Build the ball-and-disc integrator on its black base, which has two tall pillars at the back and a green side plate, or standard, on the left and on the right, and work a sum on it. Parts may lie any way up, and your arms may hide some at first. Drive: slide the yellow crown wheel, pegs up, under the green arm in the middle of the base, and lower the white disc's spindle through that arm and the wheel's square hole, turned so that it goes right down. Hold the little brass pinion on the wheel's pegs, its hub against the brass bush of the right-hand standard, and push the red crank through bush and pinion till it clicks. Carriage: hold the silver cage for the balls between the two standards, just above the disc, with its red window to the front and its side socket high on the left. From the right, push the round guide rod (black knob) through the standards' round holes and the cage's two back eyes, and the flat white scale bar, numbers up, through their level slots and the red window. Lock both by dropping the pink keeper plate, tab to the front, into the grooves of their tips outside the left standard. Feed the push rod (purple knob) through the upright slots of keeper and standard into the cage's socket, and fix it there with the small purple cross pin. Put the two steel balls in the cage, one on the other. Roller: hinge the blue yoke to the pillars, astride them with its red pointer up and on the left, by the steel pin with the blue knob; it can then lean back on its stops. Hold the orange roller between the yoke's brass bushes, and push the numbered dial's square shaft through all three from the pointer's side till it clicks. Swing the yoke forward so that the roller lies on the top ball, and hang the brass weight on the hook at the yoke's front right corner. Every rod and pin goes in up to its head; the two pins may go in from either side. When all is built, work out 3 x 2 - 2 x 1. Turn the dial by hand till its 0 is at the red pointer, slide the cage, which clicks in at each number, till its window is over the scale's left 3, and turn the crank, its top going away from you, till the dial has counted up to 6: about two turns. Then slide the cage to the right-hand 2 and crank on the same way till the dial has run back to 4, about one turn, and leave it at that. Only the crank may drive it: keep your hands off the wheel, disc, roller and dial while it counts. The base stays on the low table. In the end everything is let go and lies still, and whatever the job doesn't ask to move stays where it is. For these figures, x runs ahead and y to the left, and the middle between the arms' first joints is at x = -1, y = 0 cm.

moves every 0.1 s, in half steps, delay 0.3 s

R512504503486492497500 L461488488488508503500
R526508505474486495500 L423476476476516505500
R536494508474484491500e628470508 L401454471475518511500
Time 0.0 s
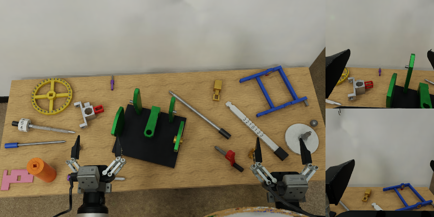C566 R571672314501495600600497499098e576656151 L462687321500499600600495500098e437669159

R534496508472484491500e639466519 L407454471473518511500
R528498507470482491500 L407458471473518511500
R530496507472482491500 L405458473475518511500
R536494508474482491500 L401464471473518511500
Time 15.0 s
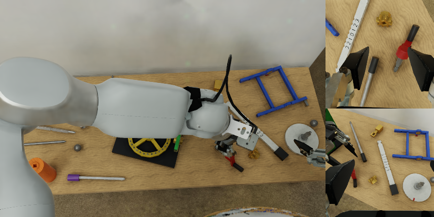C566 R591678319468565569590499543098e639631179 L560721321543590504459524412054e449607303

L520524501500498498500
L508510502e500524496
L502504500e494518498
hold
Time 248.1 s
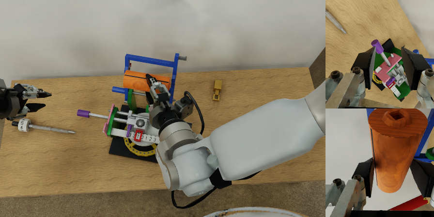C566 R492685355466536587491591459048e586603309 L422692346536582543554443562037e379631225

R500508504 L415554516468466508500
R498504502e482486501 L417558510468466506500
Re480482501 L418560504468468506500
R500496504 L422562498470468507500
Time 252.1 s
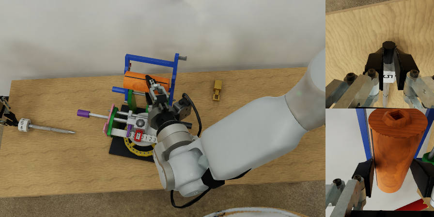C566 R492689356467535588492592461048e577598310 L381743348516599499512499599016e404648269

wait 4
L502470500
L502442502
L528432535518504493490
L559438561531506485490
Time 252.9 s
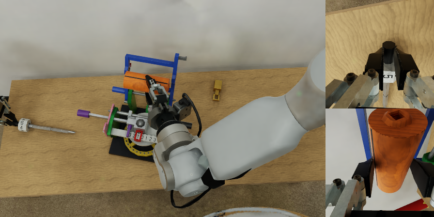C566 R492689356467535588492592461048e577598310 L381742348517599499512499599016e403648268

L581444570539508484490
L588446576543508482490
L587436570545510484490e498540456
L583428568545508486490e506546458
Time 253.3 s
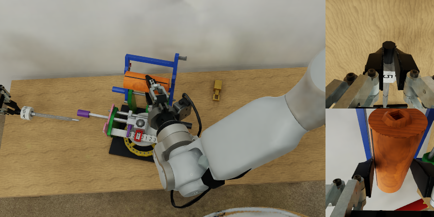C566 R492689356467535588492592461048e577598310 L392728359525595516513480597016e399649261

L585414564547506486490
L585410558547506488490
L576404544545506490490
L568402535540506492490e522546469
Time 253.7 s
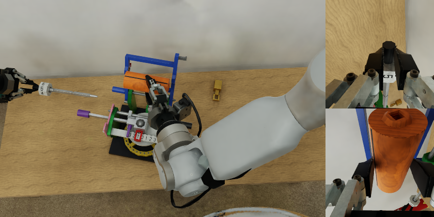C566 R492689356467535588492592461048e577598310 L406716372535584541514452587016e398655253

L557424521530506495490e529548481
L557442515522504495490
L536472504512502499490
L524488499
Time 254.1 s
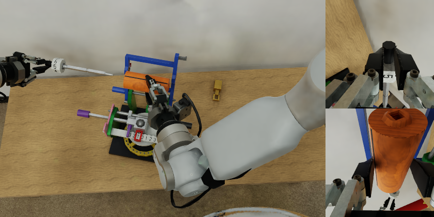C566 R492689356467535588492592461048e577598310 L422696381543564563513426566016e399662246

L510500496e514514501
L506498498e512512503
L504496500
hold
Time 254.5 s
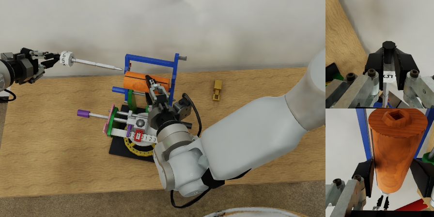C566 R492689356467535588492592461048e577598310 L426693381543561566513423563016e401665244

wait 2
R502502506 L506498498
R504506510 L508496498500498502490
R504506510 L506498498
R504506510 L504498498e514514501
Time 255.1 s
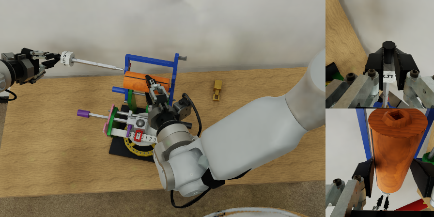C566 R492689356467535588492592461048e577598310 L427692381544561566513423562016e402667244

R501506512 Le518516503
R502506510
R504506510
R504508510498500500490
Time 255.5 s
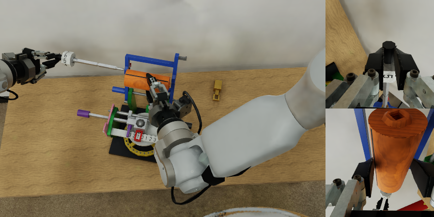C566 R492690358467535588492592461048e577598310 L428692381542561567513423563016e403668244

R504508508
R504504510
R503506512 Le514512503
R503504512 Le514512503
